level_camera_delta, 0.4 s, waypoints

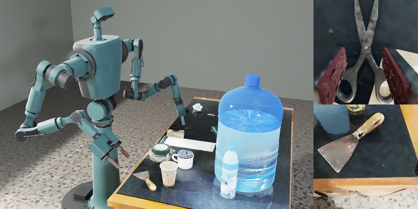R -156 771 1392, 73 63 -26, -36 3 -93, 86. L 157 823 1954, 23 97 3, 10 1 -100, 28. Camera 871, 0 34 94, 100 0 0

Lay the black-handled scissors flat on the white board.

R500500500500500500500 L500536501497499527499
